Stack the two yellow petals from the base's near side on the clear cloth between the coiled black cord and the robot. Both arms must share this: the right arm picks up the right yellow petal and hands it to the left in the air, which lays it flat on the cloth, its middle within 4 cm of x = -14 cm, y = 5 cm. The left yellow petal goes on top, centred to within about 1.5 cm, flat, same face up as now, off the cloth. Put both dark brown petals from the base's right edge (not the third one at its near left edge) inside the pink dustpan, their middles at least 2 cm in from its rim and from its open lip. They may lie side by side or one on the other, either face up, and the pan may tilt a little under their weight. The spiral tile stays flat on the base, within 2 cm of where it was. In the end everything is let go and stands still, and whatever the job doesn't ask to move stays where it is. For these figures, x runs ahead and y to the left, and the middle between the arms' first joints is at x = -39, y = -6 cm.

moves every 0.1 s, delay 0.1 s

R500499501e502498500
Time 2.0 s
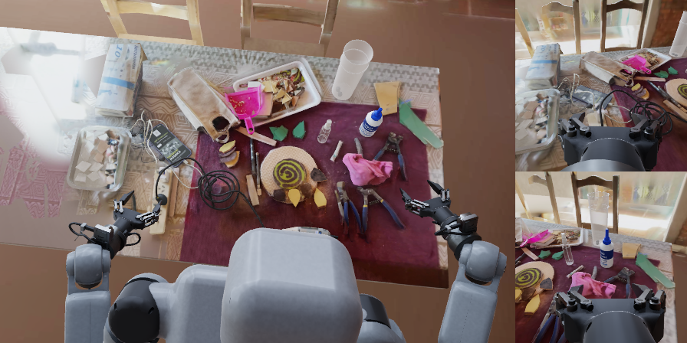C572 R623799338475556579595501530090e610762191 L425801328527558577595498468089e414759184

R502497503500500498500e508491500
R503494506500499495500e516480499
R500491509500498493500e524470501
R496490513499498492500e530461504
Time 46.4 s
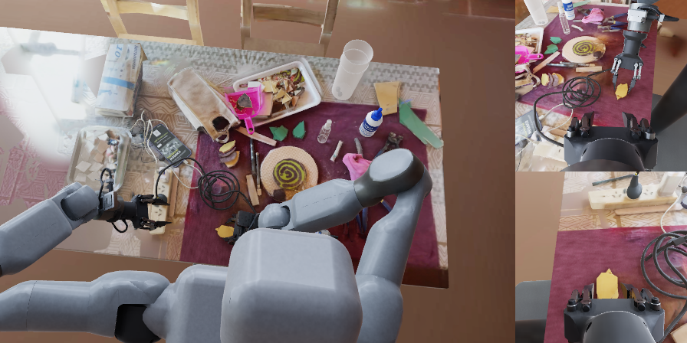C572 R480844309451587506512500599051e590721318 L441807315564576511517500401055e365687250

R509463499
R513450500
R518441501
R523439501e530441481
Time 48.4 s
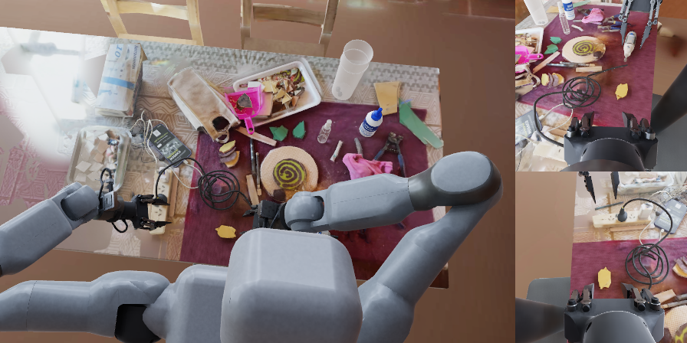C572 R494808307451587506513500599051e607688305 L441807315564576511517500401055e365687250

hold
hold
hold
hold
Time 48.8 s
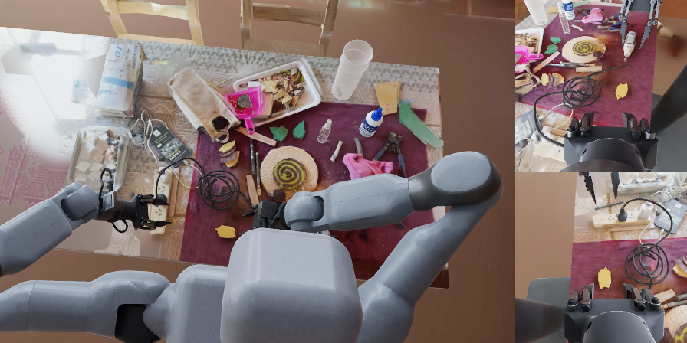C572 R494808307451587506513500599051e607688305 L441807315564576511517500401055e365687250

done
